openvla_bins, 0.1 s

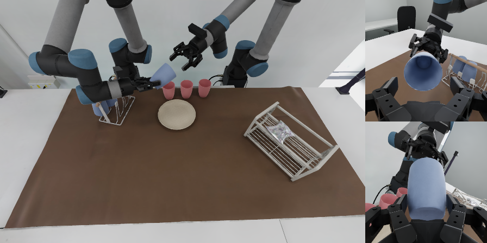R -123 -181 728, 88 -28 38, 47 43 -77, 62. L -25 -264 744, -73 68 -6, -63 -65 43, 85. Camera 801, 2 -57 -82

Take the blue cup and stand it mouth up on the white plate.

128 128 128 128 128 128 66 123 133 127 127 127 129 255
